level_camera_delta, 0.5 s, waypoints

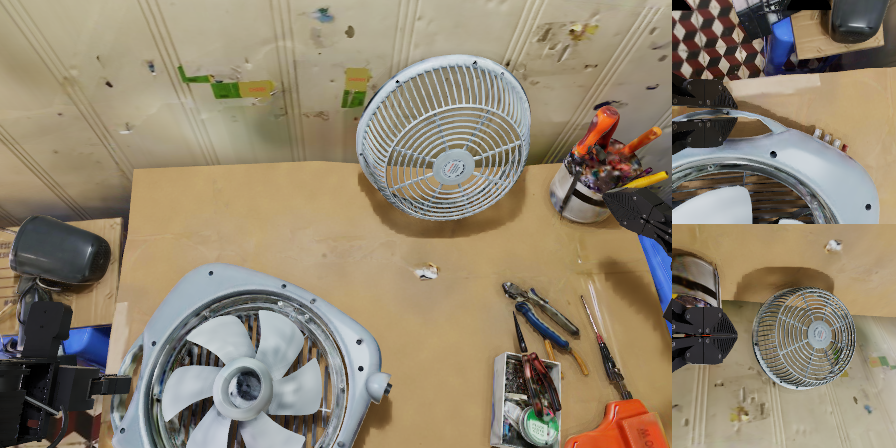R 422 670 351, -44 44 79, -3 -88 48, 0. L -356 854 105, 10 98 16, 99 -9 -8, 11. Camera 907, 0 91 42, 100 0 0

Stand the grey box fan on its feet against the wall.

R500500500 L470500518501504502489
